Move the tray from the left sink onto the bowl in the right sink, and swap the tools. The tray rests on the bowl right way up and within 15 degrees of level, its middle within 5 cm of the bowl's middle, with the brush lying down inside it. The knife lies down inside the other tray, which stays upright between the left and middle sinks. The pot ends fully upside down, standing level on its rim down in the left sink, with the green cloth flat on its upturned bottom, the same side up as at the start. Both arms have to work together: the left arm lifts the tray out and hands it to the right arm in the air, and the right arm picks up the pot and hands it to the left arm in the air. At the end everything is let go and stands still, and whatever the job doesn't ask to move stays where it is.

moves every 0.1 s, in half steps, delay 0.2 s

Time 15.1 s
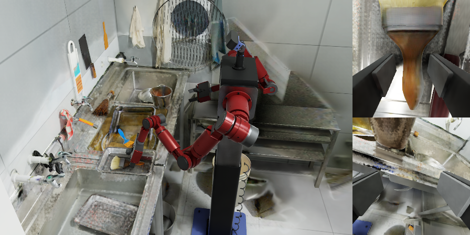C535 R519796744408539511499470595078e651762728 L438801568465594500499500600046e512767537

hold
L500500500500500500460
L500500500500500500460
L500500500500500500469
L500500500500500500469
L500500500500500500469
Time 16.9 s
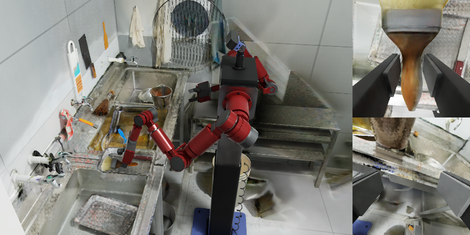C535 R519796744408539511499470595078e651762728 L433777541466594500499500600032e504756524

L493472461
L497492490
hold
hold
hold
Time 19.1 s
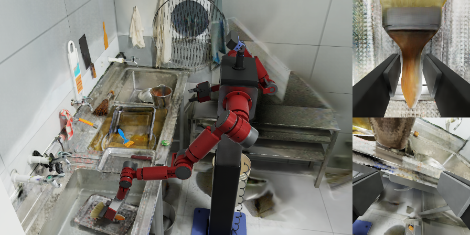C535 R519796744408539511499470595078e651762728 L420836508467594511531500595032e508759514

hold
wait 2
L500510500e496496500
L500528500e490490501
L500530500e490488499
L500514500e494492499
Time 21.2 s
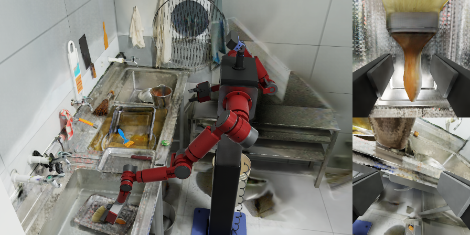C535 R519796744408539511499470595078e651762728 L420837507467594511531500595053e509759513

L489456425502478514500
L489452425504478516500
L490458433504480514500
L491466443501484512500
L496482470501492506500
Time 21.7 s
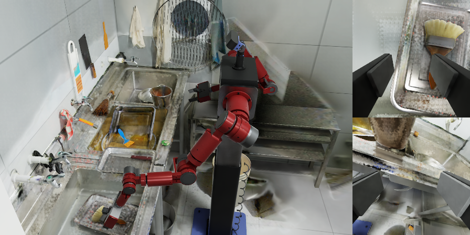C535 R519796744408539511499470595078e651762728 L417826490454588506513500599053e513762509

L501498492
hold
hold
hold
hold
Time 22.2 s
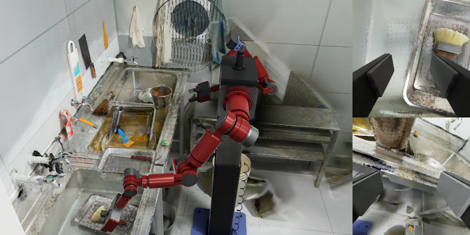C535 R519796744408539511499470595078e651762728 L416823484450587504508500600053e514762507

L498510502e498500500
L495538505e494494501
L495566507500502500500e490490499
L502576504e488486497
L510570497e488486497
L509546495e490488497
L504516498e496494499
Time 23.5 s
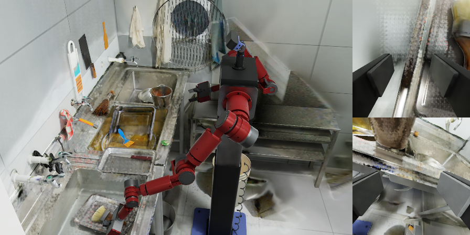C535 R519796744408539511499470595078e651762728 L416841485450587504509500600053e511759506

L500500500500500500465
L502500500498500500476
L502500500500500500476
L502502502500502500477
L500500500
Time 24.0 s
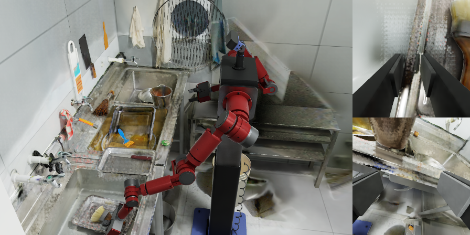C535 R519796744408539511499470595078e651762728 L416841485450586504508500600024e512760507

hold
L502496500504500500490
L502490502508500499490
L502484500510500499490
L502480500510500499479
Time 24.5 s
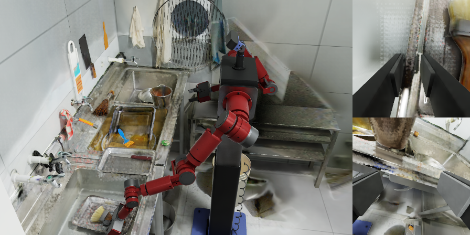C535 R519796744408539511499470595078e651762728 L416840485450587507509497600022e511759505

L502470498514500498480
L504462500520500500482
L506446499524498499484
L508436499526500499487
L508424497526500501488
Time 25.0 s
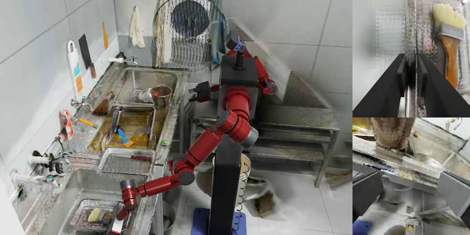C535 R519796744408539511499470595078e651762728 L418833486452586520509482598013e510756502

L512416497524498499489
L514410498512498501489
L516404500
L526410511
L528412519
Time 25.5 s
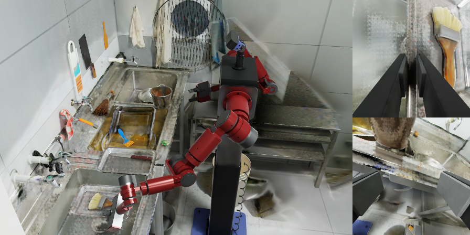C535 R519796744408539511499470595078e651762728 L423808486453581535508464593012e512755499

L533420536
L534426550
L532436561
L531440569
L529444575
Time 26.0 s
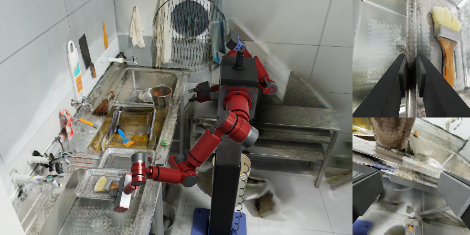C535 R519796744408539511499470595078e651762728 L432787497453581535508464593012e514761506

L526444577
L522444580
L520444580
L518444580
L518444580
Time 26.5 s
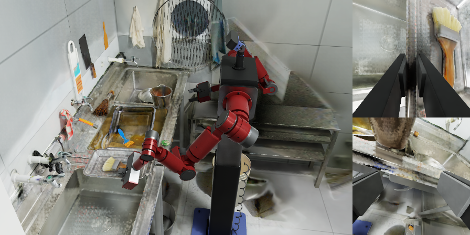C535 R519796744408539511499470595078e651762728 L439773515453581535507464593012e512762517

L516444583
L514442583
L514442581e477466573
L514444579e481462575
L510448577
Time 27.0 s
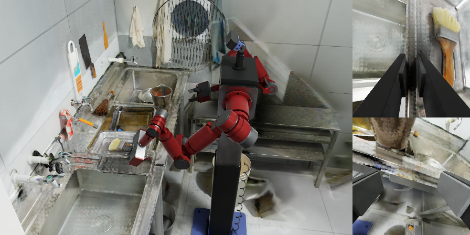C535 R519796744408539511499470595078e651762728 L444758537453581534507465593012e506758531

L508454567
L509462553
L506468546
L504476536
L503482528e500480536
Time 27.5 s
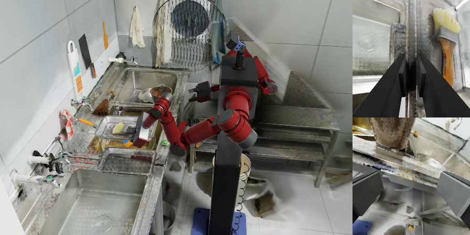C535 R519796744408539511499470595078e651762728 L447746555453581535508464593012e503750546

L502490514e501486526
L501496508
hold
hold
L499500508e500502500
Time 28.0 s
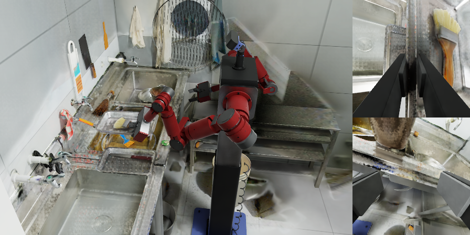C535 R519796744408539511499470595078e651762728 L447743559453581535508464593012e503747551

L494502533498500500490e502508502
L490506568496502502490e506514503
L494514597498504502490e511522505
L507524620498508502490e513524506
L521532634500510500490e515526510
L537540635502510498490e515524510
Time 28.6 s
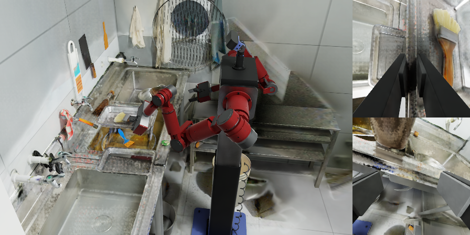C535 R519796744408539511499470595078e651762728 L445745580452580535511466593012e505750552

L545542621503510496490e515524510
L544538595503510496490e513518508
L531526555502506498490e509512505
L512512519e504504501
L502502502
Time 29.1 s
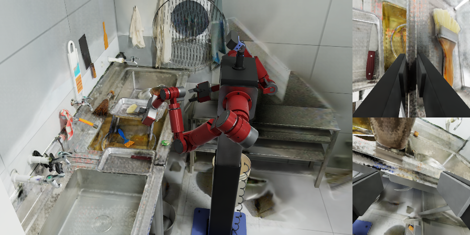C535 R519796744408539511499470595078e651762728 L454754607456580541517462591012e508755554

hold
hold
hold
R500464500500500500466
R500428500500500500466
R500454496500498500483
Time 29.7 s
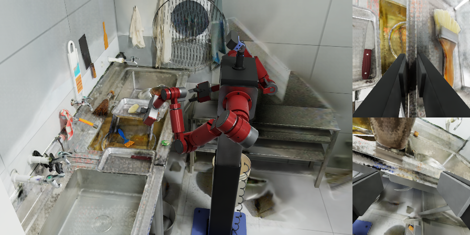C535 R519795744409539511499470595069e651762729 L455755608457580541518462591012e508756554

R500490496e501496524
Re500498514
hold
hold
hold
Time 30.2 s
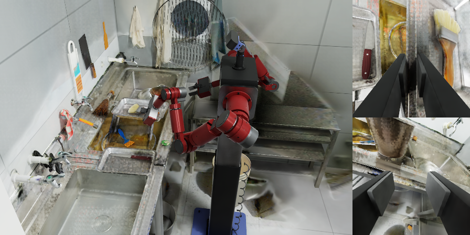C535 R519787744409539511499470595044e652760737 L455755608457580541517462591012e508756554

Re500498502
R500502500498498500500e501496512
R502506500498494500500e503492526
R502508502498490498500e503486540
R504510501494488497500e503482556
R504510501494486497500e500476566
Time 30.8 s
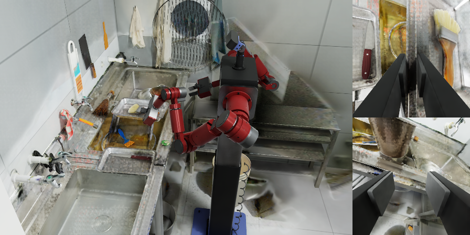C535 R520789744408540506495472596044e652758742 L455755608457580541517462591012e508756554

R506512503492484497500e497468577
R507510507491482495500e494460583
R507510509491480491500e487454590
R507506511489480491500e481446595
R508502513489482489500e474436596
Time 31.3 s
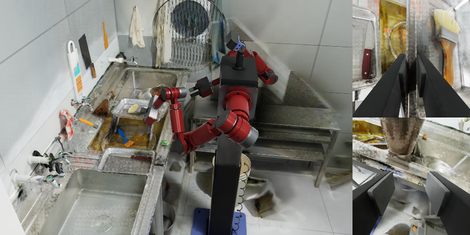C535 R521791745411543488479482596044e650749762 L455755608457580541517462591012e508756554

R506498515488482487500e463430595
R502494514488480485500e455422592
R498488514488482483500e444416587
R494480513488482483500e437410578
R491476511488482483500e428406571
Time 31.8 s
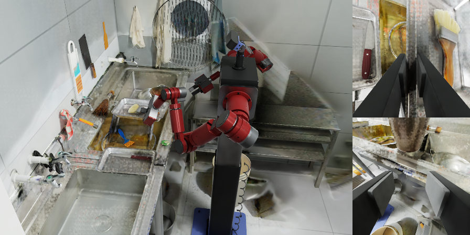C535 R522790747419550470464498593044e642733784 L455755608457580541517462591012e508756554

R486470504486484482500e419400562
R481464494487484479500e410400551
R477460491489484479500e406402538
R472458483487486479500e402406524
R471456473489488479500e401410512
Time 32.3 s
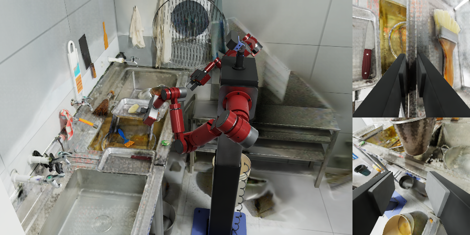C535 R519782748434557451452519586044e622708800 L455755608457580541517462591012e508756554

R470454465490488481500e401412500
R471458457488488481500e402420490
R470458451490488481500e405426479
R473462447492490481500e410434473
R477466444492490483500e417442468
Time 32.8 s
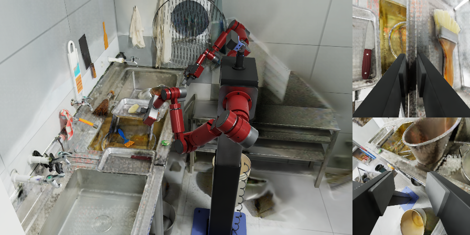C535 R510768738452560436449541576044e595684800 L455755608457580541517462591012e508756554

R481468442492490485500e425450465
R485472443494492485500e433456464
R487476447494492487500e443464465
R490480453495494489500e452472468
R495486460497496490500e462478472
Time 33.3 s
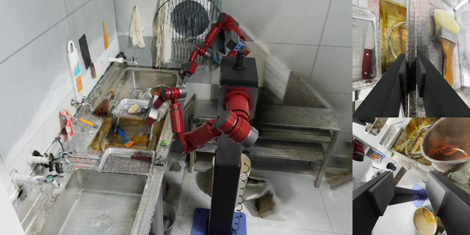C535 R505760724465561429451553569044e577672793 L455755608457580541517462591012e508756554

R496490470497496492500e473486479
R498494482497496494500e482492488
R499498494e493496495
hold
hold
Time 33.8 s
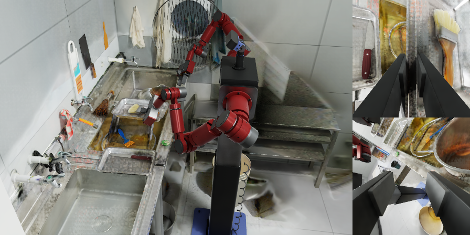C535 R504758717472560426452558566044e569667788 L455755608457580541517462591012e508756554

hold
hold
R492500499502502500500e498498496
R470502500508506501500e484490486
R442502501516512500500e468480470
R417498496522518499500e454472453
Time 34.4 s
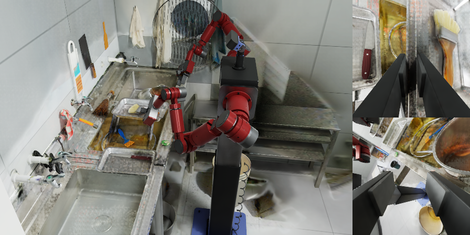C535 R502758717470562427453557567044e568666786 L455755608457580541517462591012e508756554

R397490484525522503500e442468437
R385482468525524505500e436466419
R383472446521526507500e432468406
R388466423519528510500e434472393
R403462399513530508500e441478382
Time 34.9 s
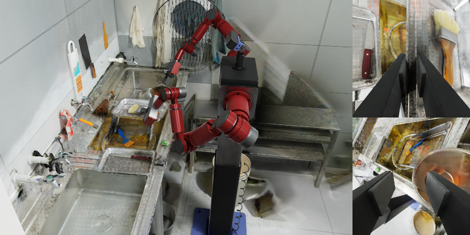C535 R471754712452574453472538588044e553659767 L455755608457580541517462591012e508756554

R422460377507530509500e448486375
R447466363503528508500e458492374
R472474356499526508500e470498373
R497484357497524504500e481504379
R518494367496520500500e489510393
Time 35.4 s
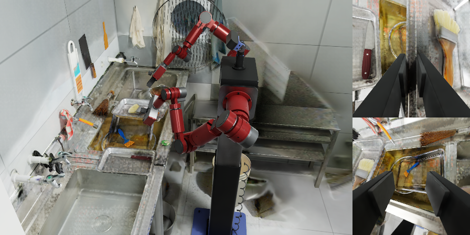C535 R452744686436573475498531595044e541655739 L455755608457580541517462591012e508756554

R532502383494518499500e497512408
R537506405494514499500e501512425
R532506432498510498500e503510445
R521506459498506498500e502506468
R510504481e501502488
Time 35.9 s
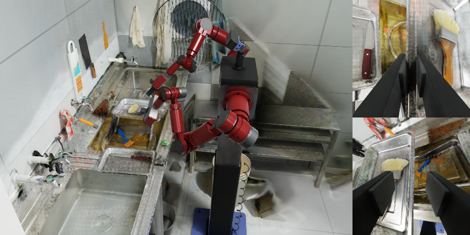C535 R457743657432571485516535592044e539657715 L455755608457580541517462591012e508756554

R501502496
hold
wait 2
L500488500
L500476500502500500490
L498470500
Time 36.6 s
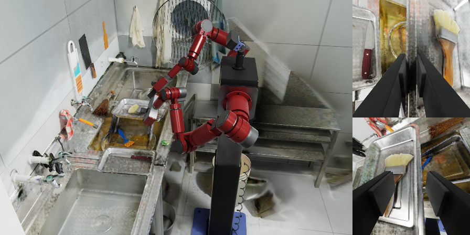C535 R458744653432571485518536592044e539658712 L455754608457580541517463591012e508755554

L496468500504500500490
L498470500
L498474500504500500490
L498480500
L500486500
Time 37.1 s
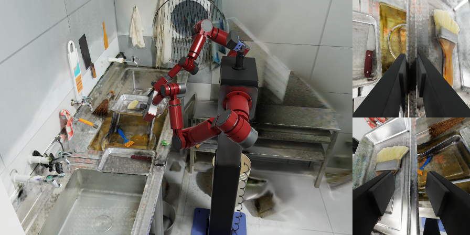C535 R458744653432571485518536592044e539658712 L455747608458579544517460590012e506751556

L500494500
hold
hold
hold
R500500500500500500460
R500500500500500500460
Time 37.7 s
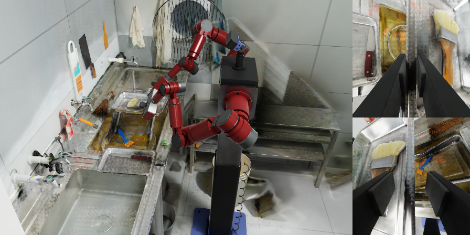C535 R458744653432571485518536592044e539658712 L455745608458579544517459590012e505749557

R500500500500500500474
R500500500502500500488
R500500500502500500488
R500500500500498500488
hold
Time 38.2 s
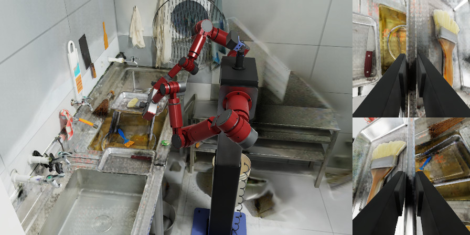C535 R458744653432572485518536592012e539658711 L455745608458579544517459590012e505749557

hold
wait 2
L500500500500500500529
L500500500500500500529
L500500500500500500517
hold
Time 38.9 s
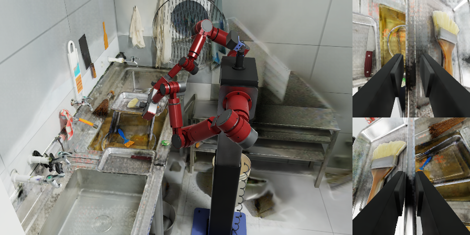C535 R459744653432572485517536592012e539658712 L455745608458579544517459590032e505749557

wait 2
L504486498
L509472493
L508454481
L507442471
L502448468
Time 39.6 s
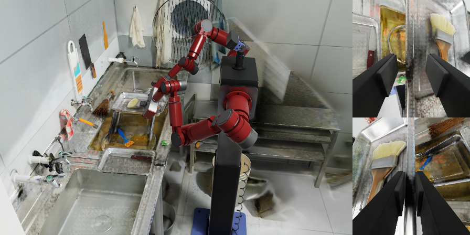C535 R459744653432572485517536592012e539658712 L456741606458579544517459590041e504747557

L496458466
L496476480
L498492496
hold
hold
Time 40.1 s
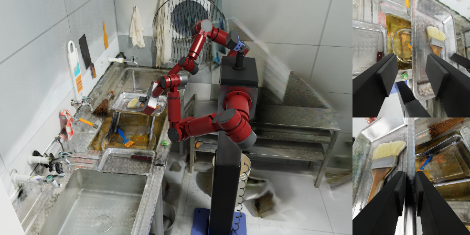C535 R459744653432572485517536592012e539658712 L456731600458579544517459590041e500739557

hold
R495502507e498500502
R479512529500500498490e493504511
R457524560500500496490e485510524
R440534588499500494490e478516537
R432544615499500494490e474520548
R429550640501500494490e471526558
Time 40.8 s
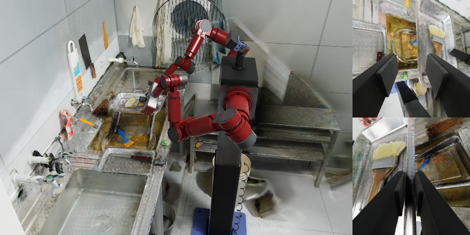C535 R452748662434573484517536592012e537659716 L456731600458579544517459590041e500739557

R429556662e472530564
R437558675498500498490e474534570
R451558691502498500490e479536573
R465554694504498503490e483538571
R481552688505496505490e486540568
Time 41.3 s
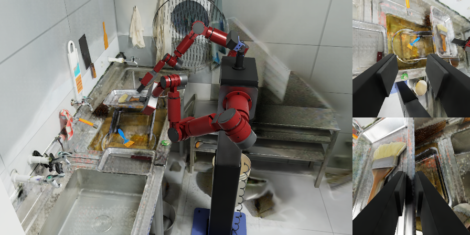C535 R434761702437575481515536592012e530667732 L456731600458579544517459590041e500739557

R495546672505496505490e492540565
R507538654507496505490e497534557
R514532627508496503490e500528546
R516526595508496503490e500522534
R511516557506496501490e500514520
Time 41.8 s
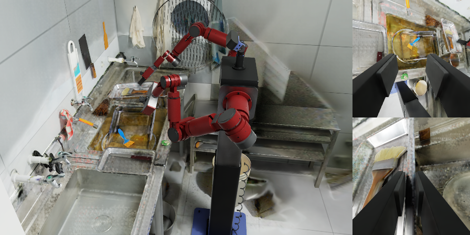C535 R431772746433572481509533594012e527676748 L456731600458579544517459590041e500739557

R507508521e501506508
R503504506
hold
hold
hold
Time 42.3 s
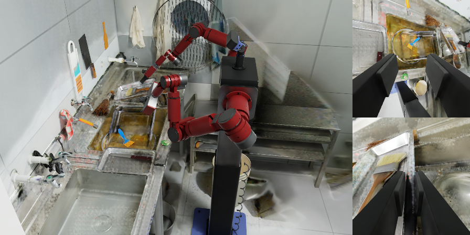C535 R432775757433572482508531595012e528678753 L456731600458579544517459590041e500739557

R502492500502498502490
R502482500500498504490
R502474502499500508490
R502468504499502512490
R501468506500504514490
R501470510500504514490
R500472516498502514490
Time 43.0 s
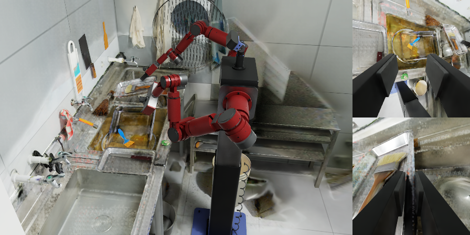C535 R433769758428567483505530595012e530675754 L456731600458579544517459590041e500739557

R499472524498502514490
R496474533500504514490
R494472537499502512490
R497484525499500506490
R497496512
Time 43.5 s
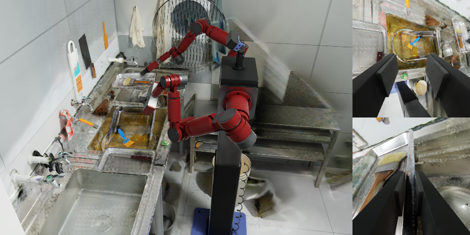C535 R432761763419556484503532595012e532673755 L456731600458579544517459590041e500739557

R499500504
R500498504
R500498504
R499496504500502502490
R499496504
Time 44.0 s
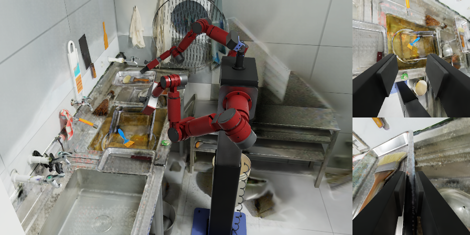C535 R432760766418555484503532595012e533673758 L456731600458579544517459590041e500739557

R498498502
R499498504
R499498504
R499500504
R500500504
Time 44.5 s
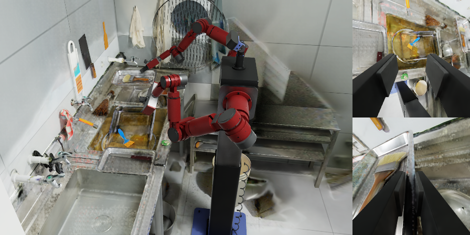C535 R431759768417554484503532595012e533673758 L456731600458579544517459590041e500739557

hold
hold
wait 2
R499506510498502502490e496508502
R498528536496506502490e487530512
R501558570496510500490e479558523
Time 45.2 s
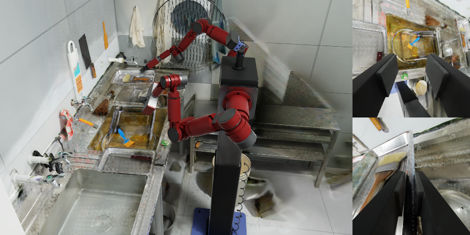C535 R431759768417553484503532595012e533675759 L456731600458579544517459590041e500739557

R508582598494512501490e476584531
R522602614494512501490e479604539
R541616618496510499490e487618542
R558618612498504498490e499624540
R570616596500500496490e511624541
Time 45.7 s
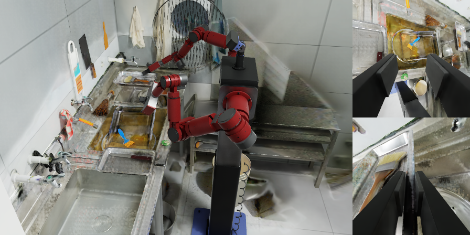C535 R434780794414550490511538592012e529697767 L456731600458579544517459590041e500739557

R578610575499496494490e523616536
R579594553497492492490e530602531
R575580533499490492490e533582526
R561560519499490494490e528560519
R537536509497494494490e520536512
